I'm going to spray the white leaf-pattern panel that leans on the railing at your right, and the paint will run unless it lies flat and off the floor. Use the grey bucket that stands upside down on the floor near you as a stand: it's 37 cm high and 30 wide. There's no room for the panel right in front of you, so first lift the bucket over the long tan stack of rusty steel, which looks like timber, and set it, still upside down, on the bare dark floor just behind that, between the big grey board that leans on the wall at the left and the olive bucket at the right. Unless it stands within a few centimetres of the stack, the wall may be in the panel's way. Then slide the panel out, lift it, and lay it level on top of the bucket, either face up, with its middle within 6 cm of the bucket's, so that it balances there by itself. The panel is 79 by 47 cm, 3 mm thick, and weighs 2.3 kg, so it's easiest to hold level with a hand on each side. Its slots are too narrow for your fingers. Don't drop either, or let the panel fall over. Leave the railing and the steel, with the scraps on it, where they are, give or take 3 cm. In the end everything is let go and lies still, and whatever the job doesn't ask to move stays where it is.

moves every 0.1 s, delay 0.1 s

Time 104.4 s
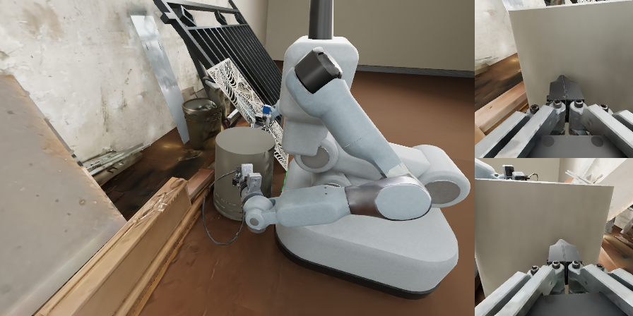C533 R516635506454509412411488545000e621573558 L502635437480516597598509519000e596585343

R504492484497497502500 L509488513503503501500
R504493484497497502500 L509488513503503501500
R504493484498497501500 L509488513503503501500
R504493484498497501500 L509488513504503501500
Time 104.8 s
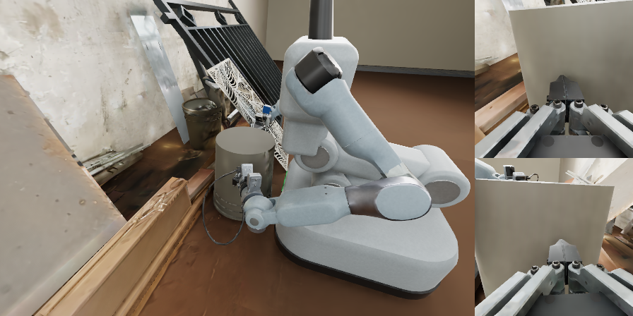C533 R516634506454509412411488545000e621573558 L502635438480517597598509519000e596585343

R504493484497497502500 L509488513504503501500
R504492484497497502500 L509488513504503501500
R504493484497497502500 L509488513503503501500
R504493484497497501500 L509489513503503500500
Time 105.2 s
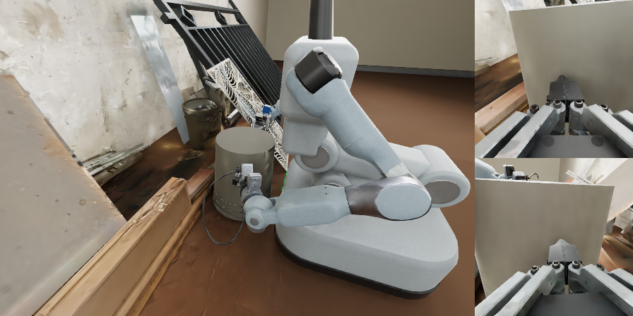C533 R516634506454509412411488545000e621573558 L502635438480516597598509519000e596585343

R504490484498498501500 L508486513504503500500
R504488484 L508482513504504501500
R505480484498499502500e513498493 L507475513503504501500
R504474484498500502500e518496491 L506469513503505502500
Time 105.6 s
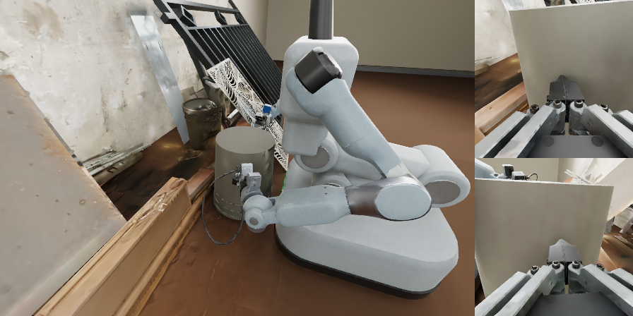C533 R516633506453510412412488546000e623570558 L501633438481517597598508518000e595585342

R504466484498502502500 L505460513503505502500
R505461483499502502500 L506457513503505501500
R508458482499502502500e528484488 L506453513503505502500
R508457481499502501500e532492478 L505454512503505502500
